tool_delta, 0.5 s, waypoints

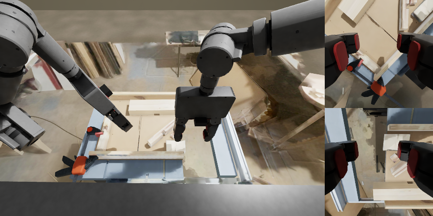R 133 618 330, 0 100 0, -100 0 1, 106. L -187 551 385, 19 97 17, 63 1 -78, 106. Base. Camera 740, 0 78 62, 100 0 0

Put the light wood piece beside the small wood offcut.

R496466478500499501500 L500500500500500500501 B500500498
